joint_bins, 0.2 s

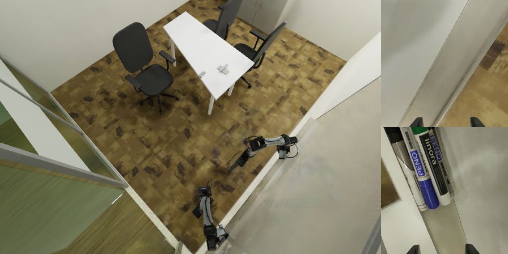R joints -39 61 52 -58 -18 -110, 215 -419 153, 49 0 -87, 84 -27 47, 26. L joints 54 80 68 -63 24 112, 221 500 163, 47 -4 -88, -78 -49 -39, 27. Camera -92 -374 1735, -27 29 -92, 72 69 0

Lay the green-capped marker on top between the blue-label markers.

128 128 128 128 128 128 71 128 128 128 128 128 128 71
